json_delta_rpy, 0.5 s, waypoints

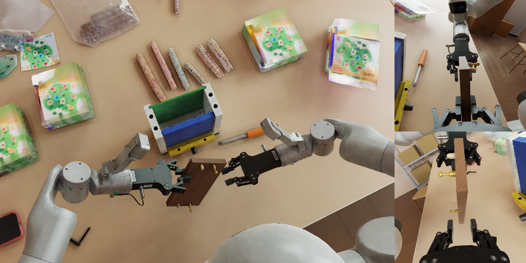R 270 -71 127, -3 99 -13, 92 -3 -39, 28. L 298 40 182, -17 -92 -35, -92 2 39, 14. Camera 130 64 1126, 27 -9 -96, -32 -95 0

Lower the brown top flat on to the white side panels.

{"right": {"position": {"x": -0.7, "y": 45.9, "z": -7.5}, "rotation": {"roll": 0.2, "pitch": -0.1, "yaw": 0.1}, "grip": 0.40}, "left": {"position": {"x": -0.4, "y": -0.2, "z": 0.7}, "rotation": {"roll": -0.4, "pitch": -0.1, "yaw": 0.0}, "grip": 0.00}}
